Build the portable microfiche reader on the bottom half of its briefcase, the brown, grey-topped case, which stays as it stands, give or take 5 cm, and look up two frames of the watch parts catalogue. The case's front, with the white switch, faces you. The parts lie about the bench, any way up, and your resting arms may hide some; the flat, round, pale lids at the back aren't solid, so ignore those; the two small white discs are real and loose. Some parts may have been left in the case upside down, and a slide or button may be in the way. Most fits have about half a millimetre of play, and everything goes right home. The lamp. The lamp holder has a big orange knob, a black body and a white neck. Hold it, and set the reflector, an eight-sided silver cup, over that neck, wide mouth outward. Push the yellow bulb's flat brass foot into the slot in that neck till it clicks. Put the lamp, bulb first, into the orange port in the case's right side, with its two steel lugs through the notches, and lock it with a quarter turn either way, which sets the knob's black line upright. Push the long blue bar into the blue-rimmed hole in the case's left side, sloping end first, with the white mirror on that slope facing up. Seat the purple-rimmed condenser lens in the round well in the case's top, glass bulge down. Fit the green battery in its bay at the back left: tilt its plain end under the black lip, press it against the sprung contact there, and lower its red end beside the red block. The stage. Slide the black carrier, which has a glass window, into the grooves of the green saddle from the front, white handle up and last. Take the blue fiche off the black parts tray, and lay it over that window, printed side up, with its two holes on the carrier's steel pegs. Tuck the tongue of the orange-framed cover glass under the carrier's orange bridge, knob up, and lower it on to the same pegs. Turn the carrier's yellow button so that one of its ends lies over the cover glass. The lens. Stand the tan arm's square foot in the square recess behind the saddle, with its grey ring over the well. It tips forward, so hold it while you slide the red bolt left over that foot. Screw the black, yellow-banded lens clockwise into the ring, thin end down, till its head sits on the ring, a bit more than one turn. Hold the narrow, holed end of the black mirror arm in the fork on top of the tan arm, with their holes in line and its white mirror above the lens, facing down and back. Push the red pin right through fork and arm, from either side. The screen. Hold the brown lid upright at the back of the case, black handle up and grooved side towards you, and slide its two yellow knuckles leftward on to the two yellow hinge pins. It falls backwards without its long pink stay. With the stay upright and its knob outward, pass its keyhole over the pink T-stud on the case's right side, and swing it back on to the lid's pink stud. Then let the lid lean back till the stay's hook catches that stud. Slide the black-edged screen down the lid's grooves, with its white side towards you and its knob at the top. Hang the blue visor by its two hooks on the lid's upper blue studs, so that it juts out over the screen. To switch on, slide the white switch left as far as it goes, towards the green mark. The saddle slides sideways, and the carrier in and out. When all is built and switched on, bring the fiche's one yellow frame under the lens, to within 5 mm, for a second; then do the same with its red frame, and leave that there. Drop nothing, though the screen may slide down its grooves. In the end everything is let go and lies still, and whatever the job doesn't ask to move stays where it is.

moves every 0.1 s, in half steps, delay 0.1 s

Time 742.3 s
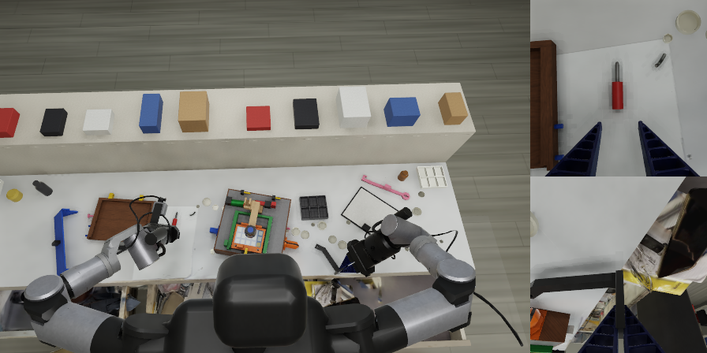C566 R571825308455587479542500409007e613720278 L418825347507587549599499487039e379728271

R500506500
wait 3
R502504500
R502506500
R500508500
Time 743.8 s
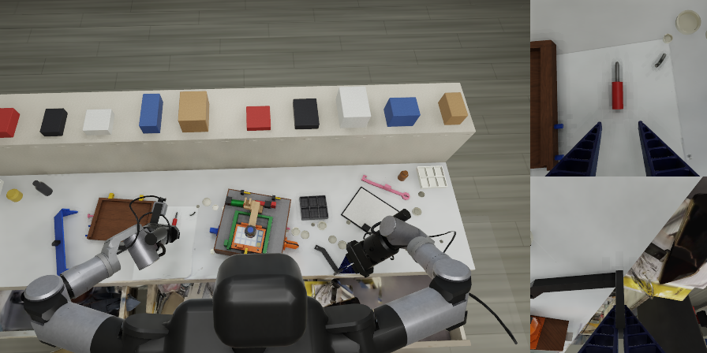C566 R571828308455587479542500409007e612723279 L418825347507587549599499487039e379728271

hold
R500500500
hold
hold
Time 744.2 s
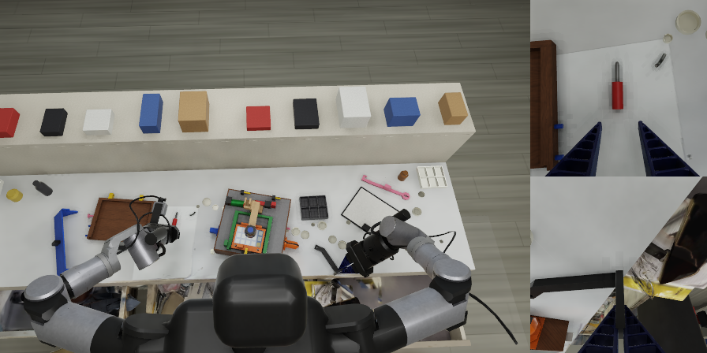C566 R570828308455587479542500409007e613723279 L418825347507587549599499487039e379728271

R502500500500500500514
R502500500500500500514
R500500500500500500510
hold
hold
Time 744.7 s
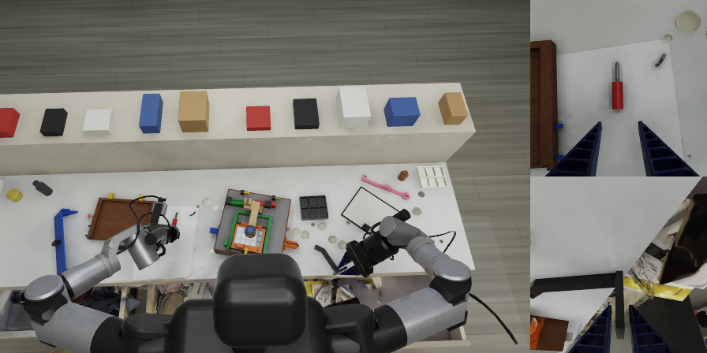C566 R570828308455587479542500409019e613723279 L418825347507587549599499487039e379728271

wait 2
R512478505
R524458509
R523446517500508498500
R513442519498518496500
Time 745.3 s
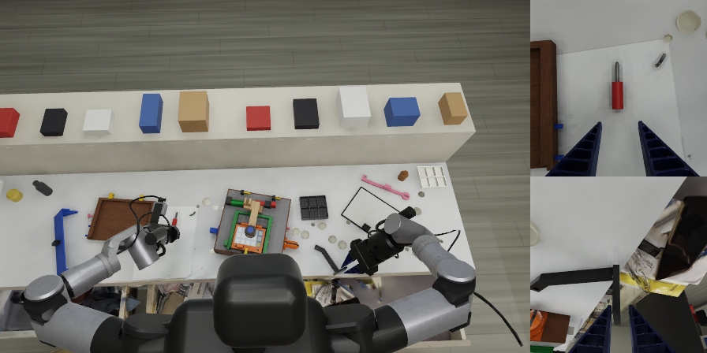C566 R574823309455587480541500409019e614719278 L418825347507587549599499487039e379728271

R501452514498526494500
R491466512498532492500
R488476505496534492522
R488482505497534490522
